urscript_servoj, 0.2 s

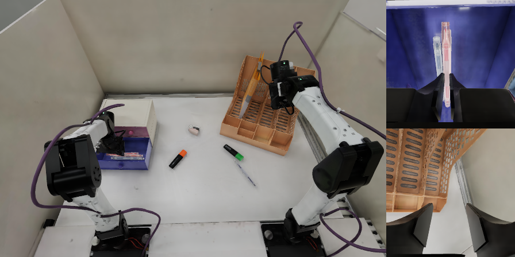R joints 9 98 101 -54 38 0, 416 -344 263, 58 -53 -61, -26 -84 48, 54. L joints 11 101 67 -45 -10 -76, 342 369 41, 15 21 -97, 99 -5 14, 10. Camera -124 53 795, 62 -2 -78, -3 -100 0
servoj([0.1518, 1.7156, 1.7606, -0.9381, 0.6651, 0.0080]) # right
rq_move(106) # right
servoj([0.1877, 1.7687, 1.1765, -0.7850, -0.1812, -1.3281]) # left
rq_move(228) # left

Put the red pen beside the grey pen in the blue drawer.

rq_move(105) # right
servoj([0.1868, 1.7637, 1.1769, -0.7828, -0.1862, -1.3300]) # left
rq_move(255) # left
